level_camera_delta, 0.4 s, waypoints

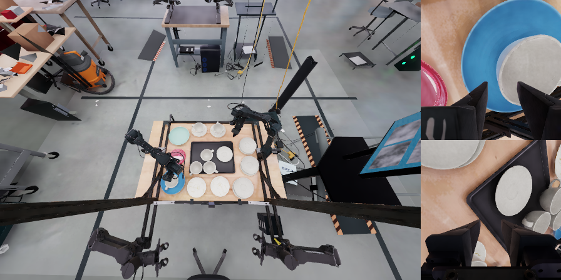R 211 926 460, -27 83 -48, -43 -56 -71, 30. L -295 953 143, -7 97 -24, -22 -25 -94, 32. Camera 1055, 0 91 41, 100 0 0

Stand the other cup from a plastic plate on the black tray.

R500500500500500500501 L498535490500499498501
